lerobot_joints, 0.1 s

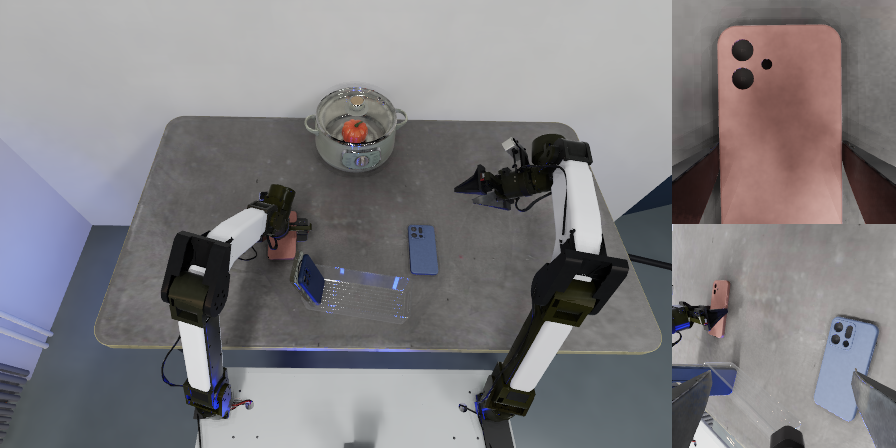R joints -12 113 113 -82 -48 -12, 417 -257 218, 21 71 -67, 15 -70 -70, 87. L joints -17 114 75 -30 -7 -17, 424 192 14, 33 1 -94, 3 -100 0, 74. Camera -89 50 925, 52 0 -86, 0 -100 1
{"right_j1.pos": -12.4, "right_j2.pos": 113.2, "right_j3.pos": 113.0, "right_j4.pos": -82.2, "right_j5.pos": -48.1, "right_j6.pos": -11.6, "right_grip.pos": 99, "left_j1.pos": -16.9, "left_j2.pos": 114.1, "left_j3.pos": 74.8, "left_j4.pos": -30.4, "left_j5.pos": -7.4, "left_j6.pos": -17.1, "left_grip.pos": 84}

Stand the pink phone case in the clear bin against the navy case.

{"right_j1.pos": -10.6, "right_j2.pos": 112.4, "right_j3.pos": 112.8, "right_j4.pos": -80.4, "right_j5.pos": -47.5, "right_j6.pos": -8.8, "right_grip.pos": 100, "left_j1.pos": -18.0, "left_j2.pos": 111.3, "left_j3.pos": 78.5, "left_j4.pos": -35.4, "left_j5.pos": -8.5, "left_j6.pos": -17.2, "left_grip.pos": 37}
